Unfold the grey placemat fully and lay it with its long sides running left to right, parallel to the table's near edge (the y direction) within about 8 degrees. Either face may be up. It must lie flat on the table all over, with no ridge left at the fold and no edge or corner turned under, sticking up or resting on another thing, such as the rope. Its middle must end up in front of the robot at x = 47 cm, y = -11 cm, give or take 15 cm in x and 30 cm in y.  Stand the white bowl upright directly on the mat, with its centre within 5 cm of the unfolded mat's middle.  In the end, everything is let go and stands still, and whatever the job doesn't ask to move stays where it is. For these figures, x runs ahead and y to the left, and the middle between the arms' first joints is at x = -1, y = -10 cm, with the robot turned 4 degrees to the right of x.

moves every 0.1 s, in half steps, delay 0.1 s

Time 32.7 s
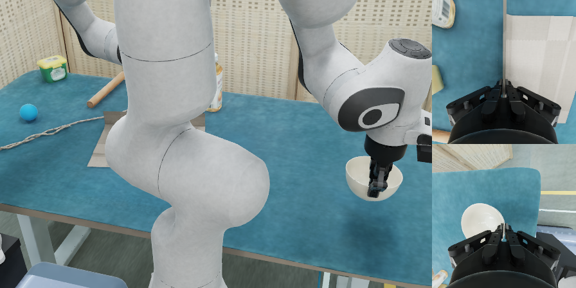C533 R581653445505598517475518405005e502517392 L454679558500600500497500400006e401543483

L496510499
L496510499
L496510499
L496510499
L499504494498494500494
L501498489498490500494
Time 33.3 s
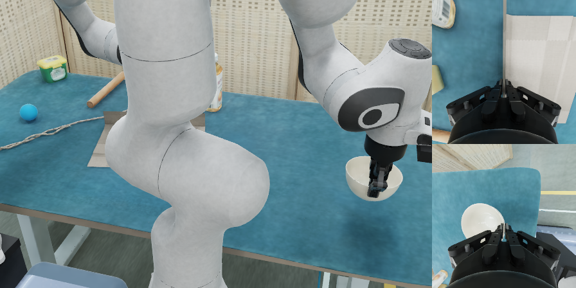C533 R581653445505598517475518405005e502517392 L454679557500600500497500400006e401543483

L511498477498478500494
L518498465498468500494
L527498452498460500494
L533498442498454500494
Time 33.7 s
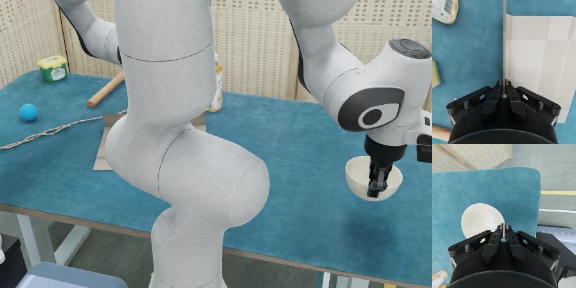C533 R581653445504598517475518405005e502517392 L455679555500600501507501400006e402542481

L536500437498452499494
L535500434498450499494
L534500432498450499494
L533500428498448499494
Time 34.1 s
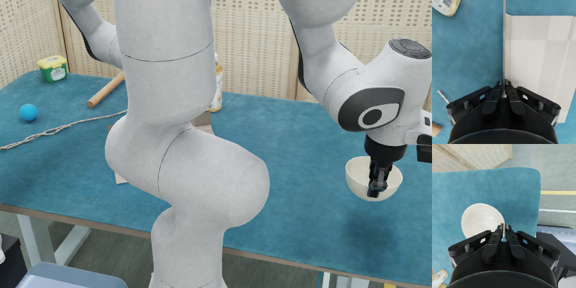C533 R581653445504598517475518405005e502517392 L460679547499600501531501405006e405540477

L535500425498448499494
L538500422498448499494
L540498420498448499494
L541498418498450499494
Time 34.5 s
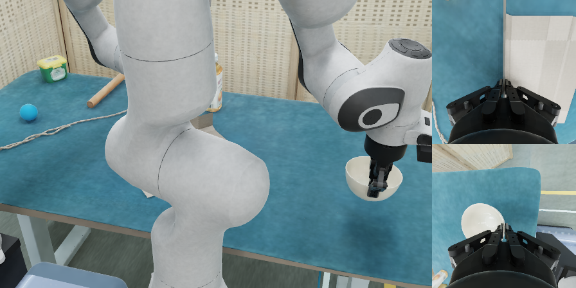C533 R581653445504598517475518405005e502517392 L465679536499600501555501416006e408538471

L543498415498450499494
L542498413498450499494
L544498413498448499494
L546498410498448499494
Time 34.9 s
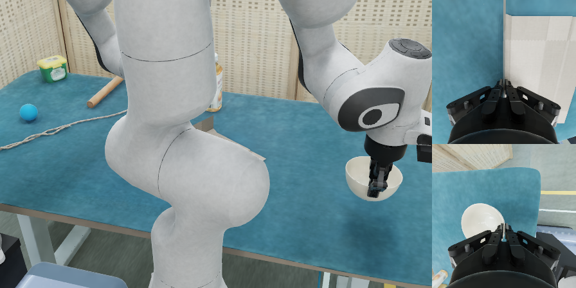C533 R581653445504598517475518405005e502517392 L472679524499600501574501433005e412536465

L533498436498464499494
L533498436498464499494
L537498435498462499494
L530498447498468499494
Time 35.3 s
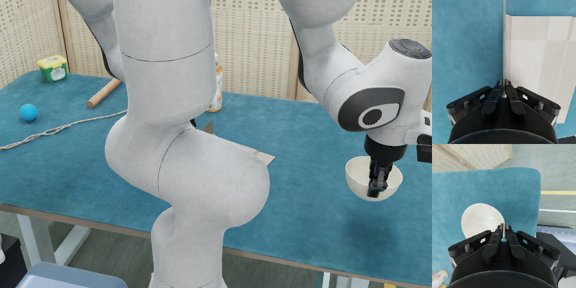C533 R581653445504598517475518405005e502517392 L478679514499600501586501450005e414535460

L540498436498466499494
L545500431498462499494
L536498446498472499494
L530498455498478499494
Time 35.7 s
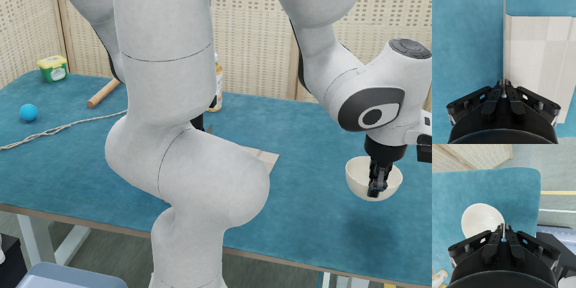C533 R581653445504598517475518405005e502517392 L483679505500600501594501465005e417535456

L523498468498482499495
L514498480498486500515
L509498487498490500515
L504502493498494499534
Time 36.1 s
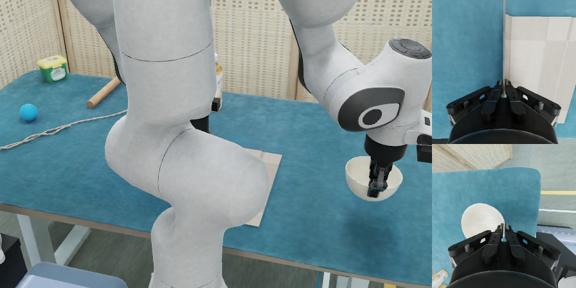C533 R581653445504598517475518405005e502517392 L486679500500600501596501473010e418535453

L503504495498496499525
L498506499498498499537
L496508501498498499527
L491512504498500499538
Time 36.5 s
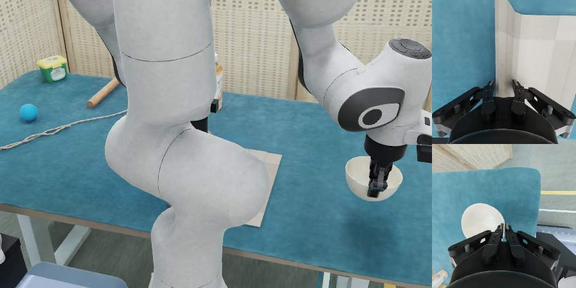C533 R581653445504598517475518405005e502517392 L485679500499600501597501475046e418535453

L485516506498500499529
L479504507498500499520
L478492510497500497510
L485468508
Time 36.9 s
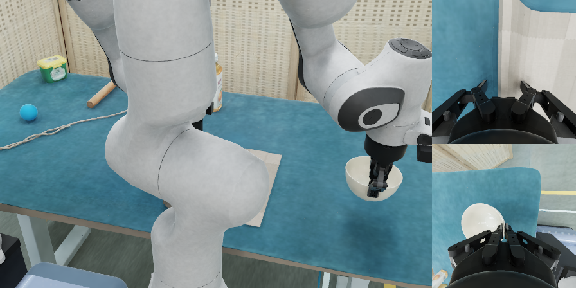C533 R581653445504598517475518405005e502517392 L481681500498600501597502476079e418535453

L493446506
L512434499497504497500
L525432492496506499500
L520448489494506501500
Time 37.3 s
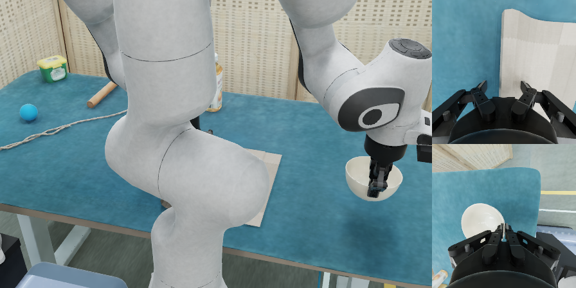C533 R581653445504598517475518405005e502517392 L481676502500600502597500477079e415532453

L516468490494506501500
L511482493497504503500
L507492496497504503500
L505494497497504503500
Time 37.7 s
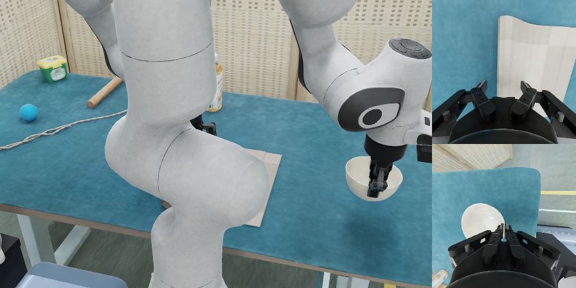C533 R581653445504598517475518405005e502517392 L482672501501600502597499476079e412530451

L505494497497504503500
L506492499
L508494500
L507494502
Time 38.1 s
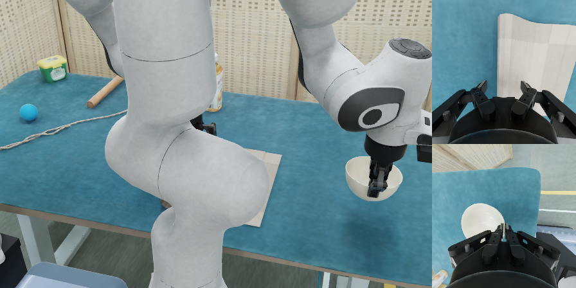C533 R581653445504598517475518405005e502517392 L482671500500600501597500476079e412530451

L504498501
hold
hold
hold
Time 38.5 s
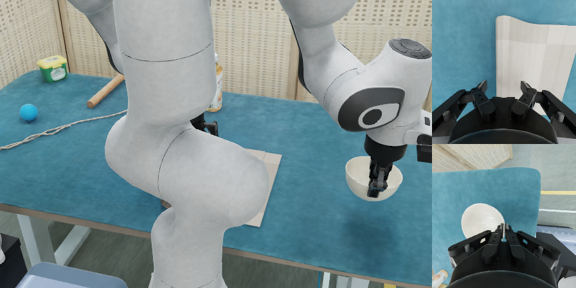C533 R581653445504598517475518405005e502517392 L483671500500600500597500475079e413530451

L523504494
L547506488498500500500
L574510484
L594516481498500500500
L604524480
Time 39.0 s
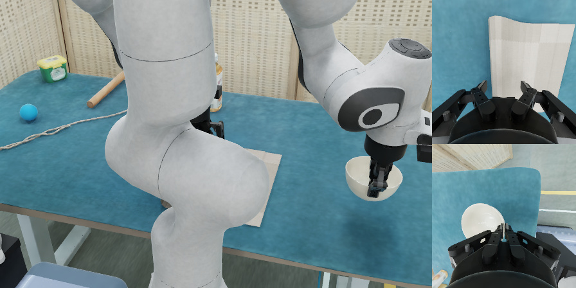C533 R581653445504598517475518405005e502517392 L488669499500600500596500472079e414531451

L581526488
L580534490500496500500
L582540490
L584542489
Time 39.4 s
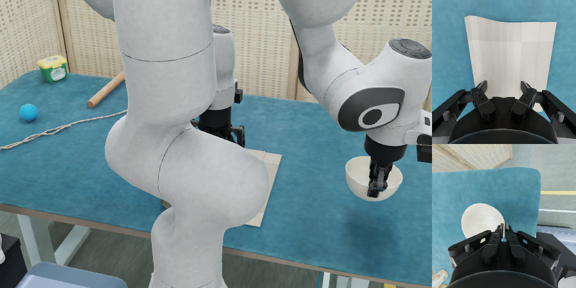C533 R581653445504598517475518405005e502517392 L500671495500600500595500470079e420536451

L587554486
L589566484500494500500
L573564488500494500500
L535554500498494500500
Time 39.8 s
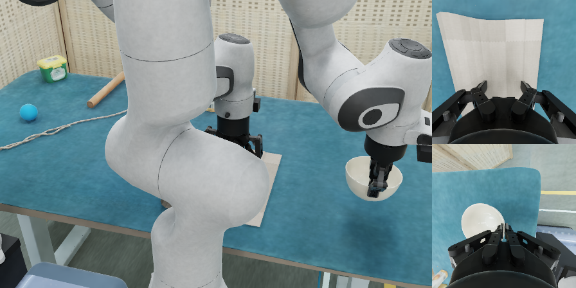C533 R581653445504598517475518405005e502517392 L511676493500600500595500469079e427542451

L499542511498492500500
L470526520500492500500
L457514525500492498500
L448508523501494498500
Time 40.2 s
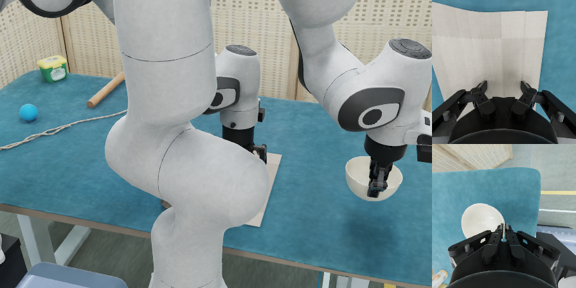C533 R581653445504598517475518405005e502517392 L511681493498600499595501470079e430546452

L443504520
L444498516
L444494514
L445492512502498500500
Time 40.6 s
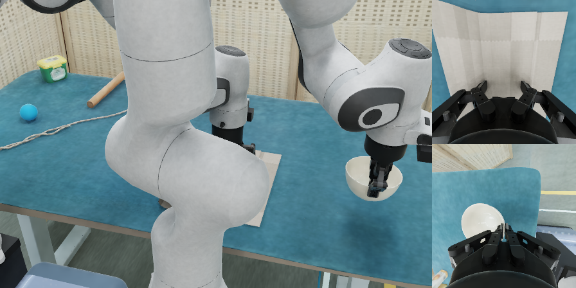C533 R581653445504598517475518405005e502517392 L505683496497600499596502471079e429545454

L443492512502498501500
L445490512505498505500
L443490512506500509500
L441490513507500511500
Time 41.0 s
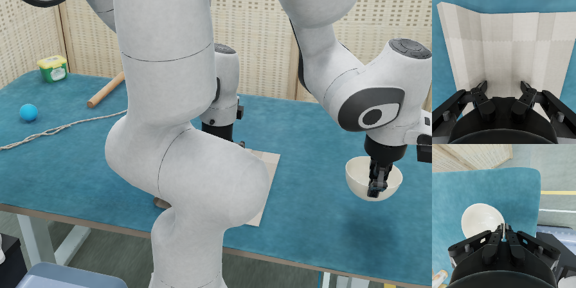C533 R581653445504598517475518405005e502517392 L498682498495600499596504472079e426542454

L441488511507500513500
L441488511507500513500
L440488509507498513500
L440490509507496511500
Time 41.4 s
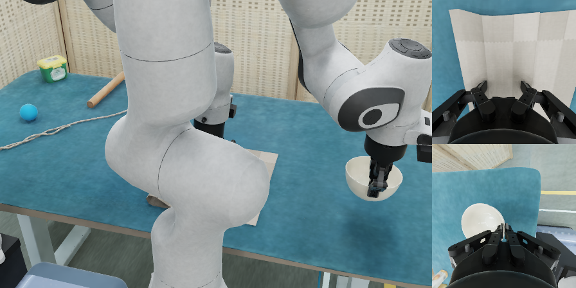C533 R581653445504598517475518405005e502517392 L491682501490599501595510471079e425540453

L440492509506496509500
L438492509507496511500
L438490509507496511500
L438488509508496515500
